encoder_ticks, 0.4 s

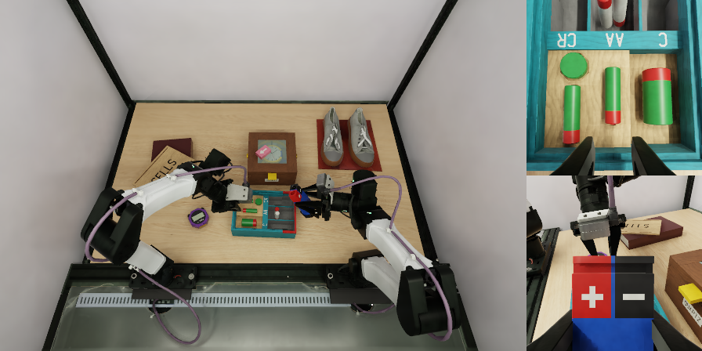R joints 8 55 17 9 -68 -20, 196 -122 183, 20 96 -18, 97 -22 -9, 42. L joints -32 87 52 -38 27 55, 213 77 90, -3 -51 -86, -100 5 1, 27. Camera -179 -1 961, 50 -1 -86, 0 -100 1
2137,2670,2246,2151,1271,1816,42,1682,3038,2638,1611,2356,2674,27

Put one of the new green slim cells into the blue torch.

2139,2670,2247,2145,1278,1813,0,1658,3066,2625,1662,2346,2649,26
